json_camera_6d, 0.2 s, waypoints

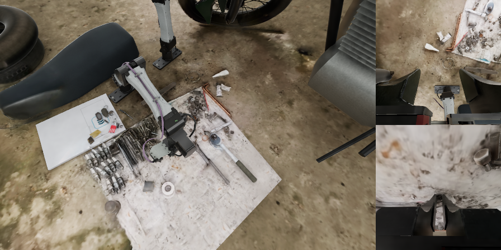R -33 93 804, -5 48 88, -66 -68 34, 12. L 114 -441 685, 48 70 53, -67 69 -29, 87. Camera 772, 0 -45 -89
{"right": {"position": [-0.033, 0.093, 0.804], "rotation": [-0.753, 0.559, -0.348, -0.656, -0.676, 0.336], "gripper": 0.012}, "left": {"position": [0.114, -0.441, 0.685], "rotation": [0.568, 0.213, -0.795, -0.667, 0.686, -0.292], "gripper": 0.087}}

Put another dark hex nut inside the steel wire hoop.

{"right": {"position": [-0.029, 0.081, 0.772], "rotation": [-0.751, 0.561, -0.349, -0.659, -0.670, 0.341], "gripper": 0.000}, "left": {"position": [0.114, -0.441, 0.685], "rotation": [0.569, 0.211, -0.795, -0.666, 0.685, -0.295], "gripper": 0.087}}
